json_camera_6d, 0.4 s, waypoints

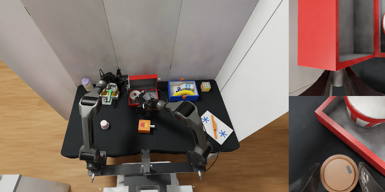R -31 89 1132, -34 18 92, 69 -61 38, 45. L -153 -111 1180, 36 2 93, 8 99 -6, 16. Camera 1042, -3 -55 -83
{"right": {"position": [-0.031, 0.089, 1.132], "rotation": [-0.634, -0.768, -0.084, 0.692, -0.613, 0.380], "gripper": 0.045}, "left": {"position": [-0.153, -0.111, 1.180], "rotation": [0.928, -0.098, -0.359, 0.083, 0.995, -0.058], "gripper": 0.016}}

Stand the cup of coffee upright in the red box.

{"right": {"position": [-0.027, 0.062, 1.103], "rotation": [-0.639, -0.766, -0.073, 0.691, -0.612, 0.384], "gripper": 0.043}, "left": {"position": [-0.153, -0.111, 1.180], "rotation": [0.929, -0.096, -0.357, 0.081, 0.995, -0.057], "gripper": 0.000}}
